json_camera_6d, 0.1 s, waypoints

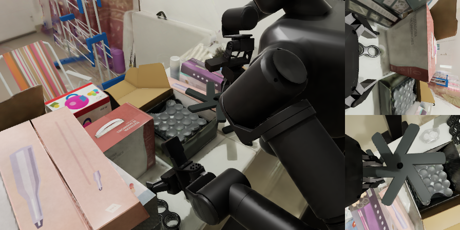R 225 -88 1110, -9 77 63, -41 -60 68, 36. L -39 191 868, -54 9 84, 74 -42 52, 107. Camera 830, 0 -77 -64
{"right": {"position": [0.225, -0.088, 1.110], "rotation": [-0.907, 0.201, -0.370, -0.413, -0.601, 0.684], "gripper": 0.036}, "left": {"position": [-0.039, 0.191, 0.868], "rotation": [-0.393, -0.905, -0.160, 0.744, -0.416, 0.523], "gripper": 0.107}}

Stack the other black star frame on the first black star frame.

{"right": {"position": [0.335, -0.088, 1.110], "rotation": [-0.909, 0.195, -0.368, -0.408, -0.593, 0.694], "gripper": 0.000}, "left": {"position": [-0.039, 0.191, 0.868], "rotation": [-0.393, -0.905, -0.160, 0.744, -0.416, 0.523], "gripper": 0.107}}
